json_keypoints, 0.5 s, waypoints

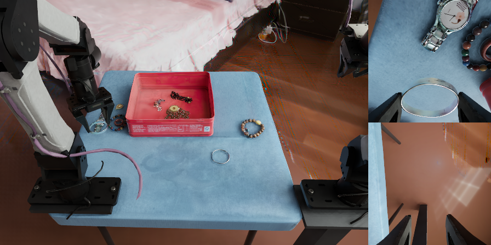R 243 -345 193, 32 0 -95, -1 -100 0, 32. L 192 305 58, -17 -7 -98, 59 -80 -4, 51. Camera -314 47 557, 72 3 -70, 2 -100 -1
{"right": {"points": [204.4, -345.0, 306.6, 243.3, -318.8, 193.1, 243.0, -371.3, 193.0]}, "left": {"points": [211.6, 313.2, 175.8, 212.7, 276.6, 56.2, 170.7, 333.5, 59.3]}}

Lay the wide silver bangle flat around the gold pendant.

{"right": {"points": [204.5, -345.0, 306.4, 243.2, -318.6, 192.9, 243.0, -371.2, 192.7]}, "left": {"points": [333.7, 309.5, 178.1, 354.9, 284.5, 59.2, 301.2, 304.4, 59.2]}}
